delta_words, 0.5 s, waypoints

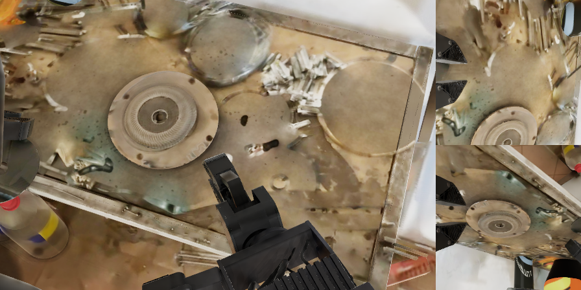R -31 603 242, -31 59 75, -23 -81 55, 23. L -324 648 343, 40 83 39, 87 -20 -45, 24. Camera 700, -4 91 42, 100 5 0

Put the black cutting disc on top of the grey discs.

R right 0 tipaway 0 open 1 L left 50 near 60 tipnear 2 ccw 21 tipright 35 close 1
